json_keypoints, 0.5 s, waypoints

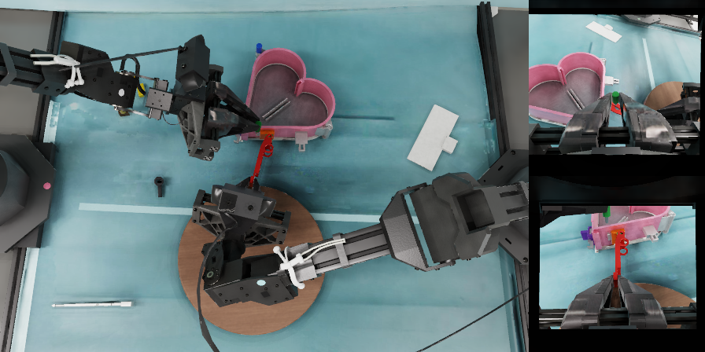R 23 31 43, 86 -19 -47, -22 -98 0, 5. L 107 32 111, -5 -93 -36, -98 -2 20, 9. Camera -184 37 815, 27 -3 -96, 2 -100 4
{"right": {"points": [-80.3, 53.5, 99.2, 25.8, 43.2, 42.7, 20.3, 18.4, 42.6]}, "left": {"points": [113.1, 143.2, 154.4, 92.1, 31.2, 113.8, 121.0, 31.8, 108.0]}}

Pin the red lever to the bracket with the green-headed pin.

{"right": {"points": [-80.6, 53.4, 99.1, 25.0, 40.6, 42.7, 20.7, 21.0, 42.6]}, "left": {"points": [126.2, 128.8, 143.7, 96.2, 17.1, 110.0, 115.9, 13.8, 109.6]}}
